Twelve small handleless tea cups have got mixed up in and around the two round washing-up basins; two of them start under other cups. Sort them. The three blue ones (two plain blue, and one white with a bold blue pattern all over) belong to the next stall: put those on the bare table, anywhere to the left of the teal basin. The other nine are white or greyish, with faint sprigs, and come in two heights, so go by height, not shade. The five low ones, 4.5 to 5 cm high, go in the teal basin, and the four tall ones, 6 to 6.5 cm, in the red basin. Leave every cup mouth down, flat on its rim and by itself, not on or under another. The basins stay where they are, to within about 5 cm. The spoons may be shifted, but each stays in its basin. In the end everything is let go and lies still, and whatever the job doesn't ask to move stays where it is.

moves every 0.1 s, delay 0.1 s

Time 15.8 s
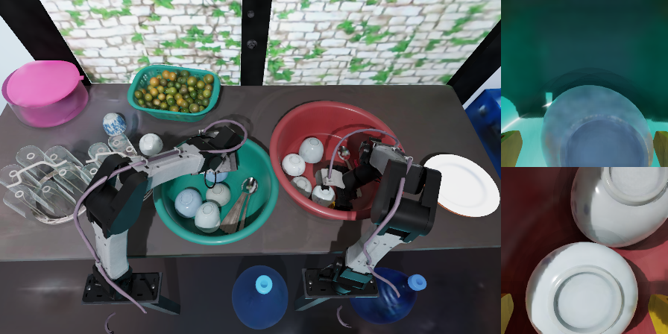C559 R562715351451587499497499600093 L471709377492586551599499516093

R498504499 L505508495
R498504499 L503505495
R498504499 L501504496
R498504499 L501503496
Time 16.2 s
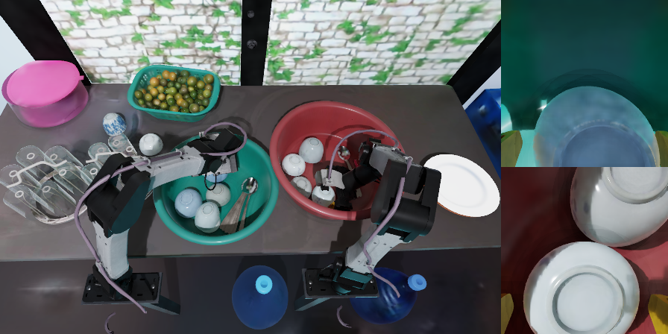C559 R561715351451587499497499600093 L471711377492585552599499516093

R499503499 L502503496
R499502500 L502503496
L502502497
L502502497
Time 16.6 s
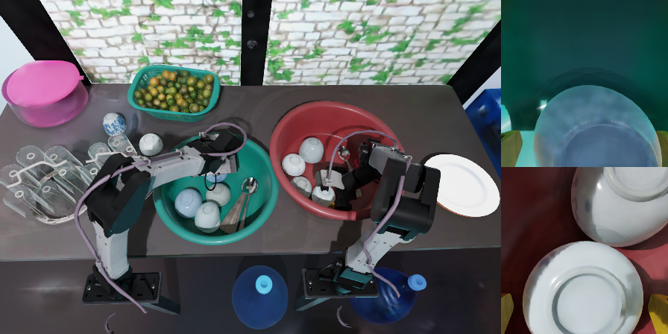C559 R561716351451587498497500600093 L471711377492586551599499516093

L502501498
L501501498
hold
hold
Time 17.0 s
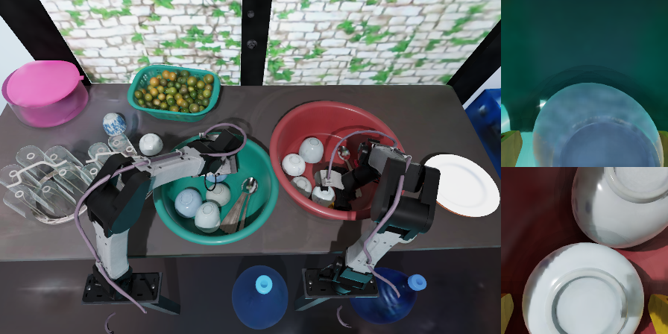C559 R561716351451587498496500600093 L471712376493586551599499516093

hold
hold
hold
R501500500500500500460 L500499500500500500462
R501500500500500500460 L500499501500500500462
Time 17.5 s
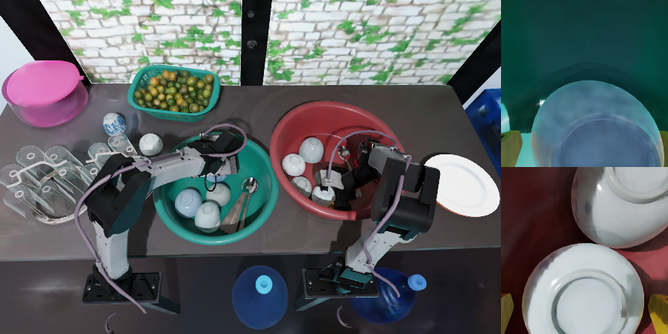C559 R561716351451587498497500600074 L471712376493586551599499516082

R501500500500500500476 L500499501501499500473
R500500500500500500476 L500499501501500500473
R501500500500500500476 L500499501500500500473
hold
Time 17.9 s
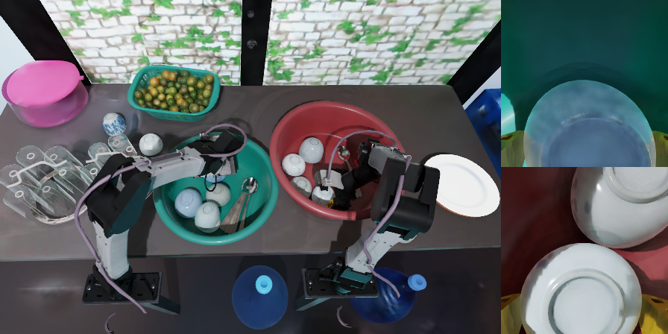C559 R561716351451587498497500600075 L471712376493586551599499516083

hold
R502484505503500499490 L502480503502500499490
R503468509505500499490 L504461506504500497490
R498447510506499499490 L505440506505500497490
R493430513509498500490 L506422508507500495490
R480418511511498500490 L501404511509499492490
